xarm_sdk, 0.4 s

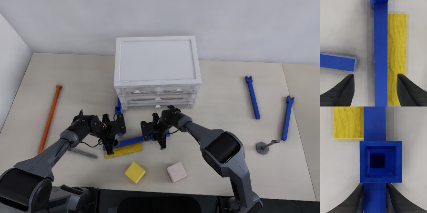R 275 35 17, -9 32 -94, 96 28 0, 22. L 239 191 95, 8 -23 -97, -96 -27 -1, 47. Camera 10 -6 937, 41 2 -91, 5 -100 0
right.set_servo_cartesian([274.7, 35.1, 16.9, 179.8, -19.1, 106.4])
right.set_gripper_position(190)
left.set_servo_cartesian([238.6, 191.1, 94.6, -179.2, -14.1, -74.3])
left.set_gripper_position(405)

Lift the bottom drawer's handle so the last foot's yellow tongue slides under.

right.set_servo_cartesian([274.2, 19.9, 42.3, 180.0, -19.7, 105.7])
right.set_gripper_position(0)
left.set_servo_cartesian([238.6, 191.0, 94.5, -179.1, -14.1, -74.4])
left.set_gripper_position(417)
